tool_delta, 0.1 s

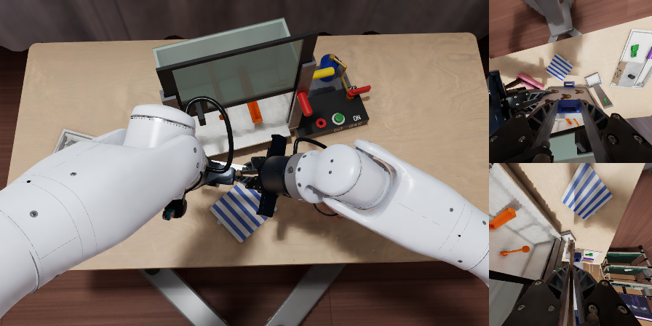R -11 775 240, -67 71 22, -19 11 -97, 4. L -75 708 227, 11 97 21, -98 7 20, 34. Camera 990, 0 95 32, 100 0 0

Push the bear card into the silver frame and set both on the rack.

R499500501500500500516 L500498500500500500466
